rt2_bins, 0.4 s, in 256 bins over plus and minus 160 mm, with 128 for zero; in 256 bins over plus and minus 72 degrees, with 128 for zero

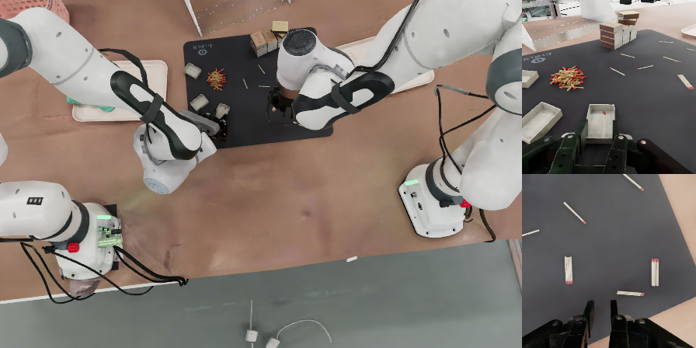R 270 -121 63, 0 0 -100, -41 -91 0, 24. L 307 99 17, 74 -45 -50, -52 -85 0, 32. Camera -163 3 1040, 25 -2 -97, -11 -99 -1

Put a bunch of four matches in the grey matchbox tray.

0 111 74 120 128 128 132 188 128 128 128 128 128 128 164
